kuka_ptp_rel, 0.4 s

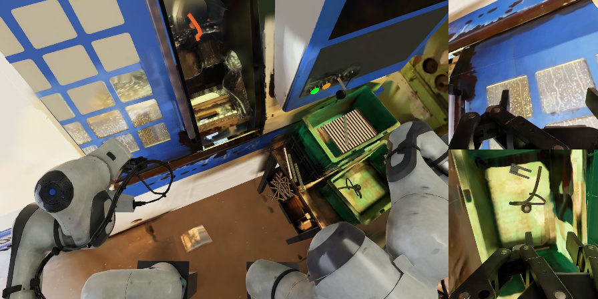R joints -23 -3 -26 -126 7 122 11, 362 -582 247, 7 9 -99, 90 43 11, 43. L joints 2 -64 7 -161 5 127 5, 351 260 391, 49 0 -87, 2 100 1, 88. Camera 76 -40 1143, 38 2 -93, 1 -100 -1

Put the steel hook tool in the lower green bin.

R: PTP_REL {A1 -0.15, A2 -0.04, A3 0.10, A4 -0.01, A5 -0.01, A6 0.00, A7 -0.04}
R: GRIP(42.4)
